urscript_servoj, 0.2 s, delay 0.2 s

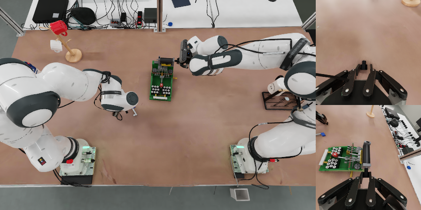R joints 6 23 32 -125 21 176 -77, 552 -114 165, 32 47 -82, 95 -10 31, 24. L joints -50 15 -1 -149 41 139 -161, 274 320 19, 16 48 -86, 96 -28 2, 38. Camera -88 20 1054, 35 1 -94, 0 -100 -1
servoj([0.0973, 0.3963, 0.5611, -2.1845, 0.3710, 3.0765, -1.3469]) # right
rq_move(185) # right
servoj([-0.8739, 0.2665, -0.0139, -2.6010, 0.7183, 2.4212, -2.8133]) # left
rq_move(144) # left

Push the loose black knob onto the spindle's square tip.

rq_move(255) # right
servoj([-0.8727, 0.2596, -0.0129, -2.6117, 0.6993, 2.4305, -2.7912]) # left
rq_move(142) # left
